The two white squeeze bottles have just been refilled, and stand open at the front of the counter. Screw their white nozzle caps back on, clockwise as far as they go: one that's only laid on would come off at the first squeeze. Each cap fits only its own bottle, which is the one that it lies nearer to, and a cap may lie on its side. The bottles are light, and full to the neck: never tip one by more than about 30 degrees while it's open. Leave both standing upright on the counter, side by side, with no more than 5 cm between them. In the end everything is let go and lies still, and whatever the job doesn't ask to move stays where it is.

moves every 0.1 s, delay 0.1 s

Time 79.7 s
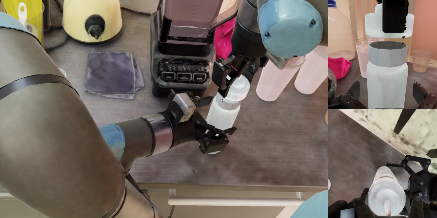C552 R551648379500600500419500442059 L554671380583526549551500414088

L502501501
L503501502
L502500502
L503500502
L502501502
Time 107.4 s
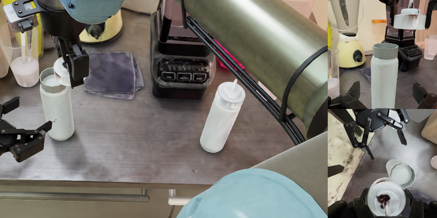C552 R469643378500600500447500585060 L455667374555526580582500443087

R489503505499491500490 L508504513
R490503505500492500490 L508504512
R492504505500492500490 L507504511
R493503505500494500490 L506504510
R493504504500494500490 L506503509
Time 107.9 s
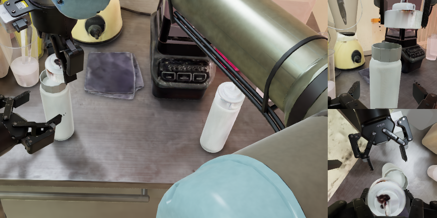C552 R465644380500600500437500578060 L458669379555526580582500443087

R494504503500495500490 L506502508
R494504503500495500490 L506502507
R495503503500496500490 L505502507
R495503502500496500490 L504502506
R496503502500496500490 L504502505
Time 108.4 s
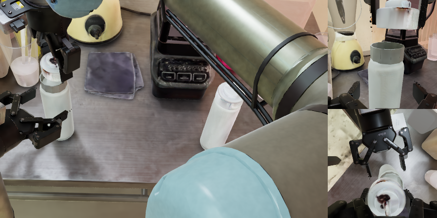C552 R463645381500600500432500574060 L460670382555526580582500443087

R497504503500496500490 L503502505
R497504502500497500490 L503502505
R497504502500498500490 L503501504
R497503501500498500490 L503501503
R498503502 L503501503
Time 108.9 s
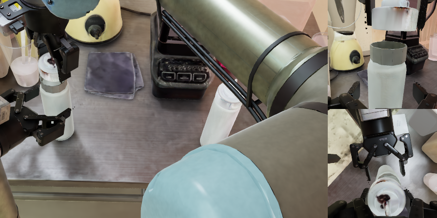C552 R462646382500600500429500571060 L461671384555526580582500443087

R498503501 L502501503
R498503502 L502501503
R499504501 L502501503
R499504501 L502501503
R499503500 L502501501
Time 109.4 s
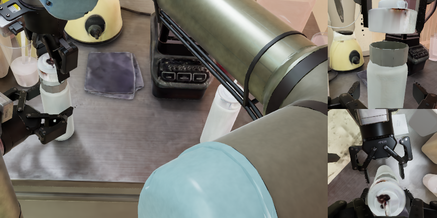C552 R461647382500600501429499570060 L462671385555526580582500443087

R499503500 L502501501
R499504500 L502501501
R500504501
R500504501 L502500502
R500504500 L502500502
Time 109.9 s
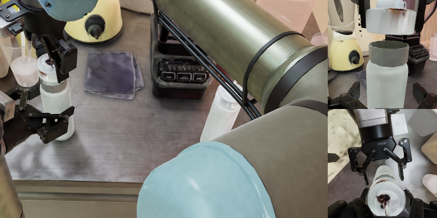C552 R461647382500600501429499570060 L462671385555526580582500443087

R500505500 L502500502
R500505500 L502500502
R500504500 L502501502500500500460
R500503500 L502501503500500500460
R501502499 L502501502500500500460
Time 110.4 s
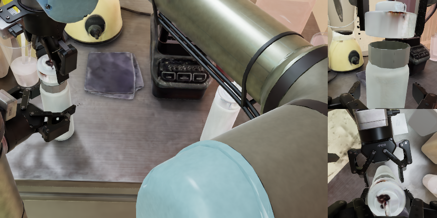C552 R461648383500600501429499570060 L463671386555526580582500443071

R501502499 L502500501500500500460
R501502499 L501500500500500500460
R500501500 L501500500500500500460
L500500500500500500460
hold
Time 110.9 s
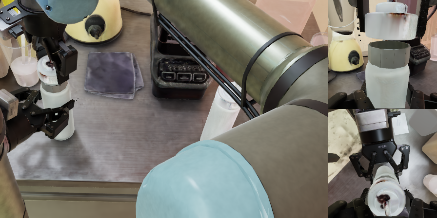C552 R461649382500600500429500570060 L463671387555526580583500444060

R500502500
R499503500
R499505500
R499507500
R500507500
R500506500
R500505500
